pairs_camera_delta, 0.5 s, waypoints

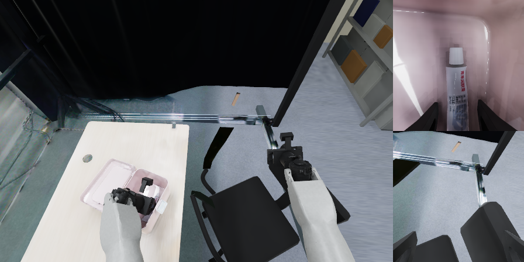R 363 85 847, 9 -26 96, 99 -10 -12, 89. L -201 327 856, 35 41 84, 89 13 -44, 41. Base. Camera 910, -1 -60 -80

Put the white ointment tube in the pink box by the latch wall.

L: position x=+2 y=-63 z=-76 rotation rx=+0.3 ry=+0.5 rz=-0.5 grip=+1 | base forward=+0 left=+0 turn_left=+0.0
